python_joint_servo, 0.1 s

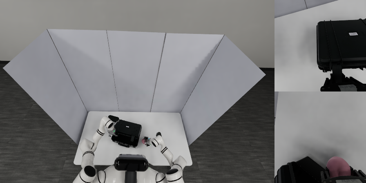R joints 26 110 -116 -86 30 70 111, 369 -128 102, 31 19 -93, -89 -29 -36, 55. L joints -54 -101 93 86 -42 -113 -25, 374 175 240, 11 -3 -99, -23 -97 0, 22. Camera -79 -13 1413, 65 -1 -76, 3 -100 3
right.servo_j([0.447, 1.915, -2.020, -1.494, 0.516, 1.227, 1.944])
right.gripper.move(0.055)
left.servo_j([-0.947, -1.770, 1.629, 1.497, -0.727, -1.968, -0.432])
left.gripper.move(0.022)

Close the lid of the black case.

right.servo_j([0.417, 1.929, -2.020, -1.585, 0.474, 1.285, 2.024])
right.gripper.move(0.052)
left.servo_j([-0.974, -1.720, 1.661, 1.532, -0.808, -1.970, -0.489])
left.gripper.move(0.000)
